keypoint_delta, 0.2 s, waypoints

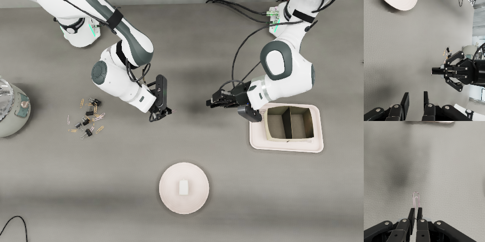R -97 909 368, 49 87 -1, 1 -2 -100, 8. L 74 843 369, -80 60 2, -60 -80 -1, 27. Camera 1035, -4 94 34, 100 4 0

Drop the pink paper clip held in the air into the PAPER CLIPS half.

R531499499509494492508495508 L475516494500500498493494497
